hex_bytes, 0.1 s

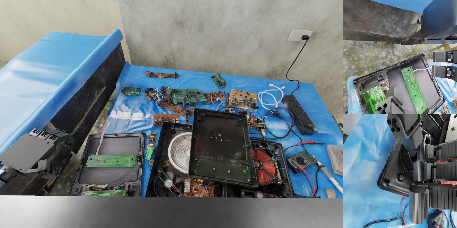R 402 687 76, -32 94 13, -29 3 -96, 0, tips -61 -84 119, -58 -90 113, -31 -92 92, -6 -90 64. L -412 564 240, 1 100 -5, -18 5 98, 77, tips -58 69 138, -74 156 130, -52 182 130, -11 105 32. Base. Camera 779, -1 78 62, 100 1 0

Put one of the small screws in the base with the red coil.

8017ED80D80E8057FFFFF80080080080080080080080080080080080080080080080080080064E800800800800800800800800800800800800800800800
